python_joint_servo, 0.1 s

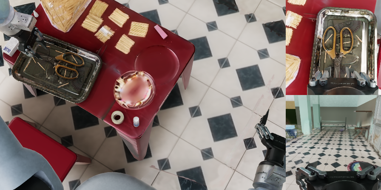R joints -73 82 33 116 6 -25 -6, 547 -221 158, 96 11 -24, 12 -99 2, 103. L joints 105 32 -13 -75 -53 -23 43, 353 573 60, 5 -23 -97, -98 -22 0, 39. Camera 122 26 1210, 23 14 -96, 52 -85 0
right.servo_j([-1.279, 1.429, 0.571, 2.026, 0.110, -0.430, -0.106])
right.gripper.move(0.103)
left.servo_j([1.830, 0.550, -0.221, -1.300, -0.929, -0.410, 0.747])
left.gripper.move(0.039)

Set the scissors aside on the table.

left.servo_j([1.851, 0.544, -0.233, -1.276, -0.929, -0.423, 0.759])
left.gripper.move(0.038)
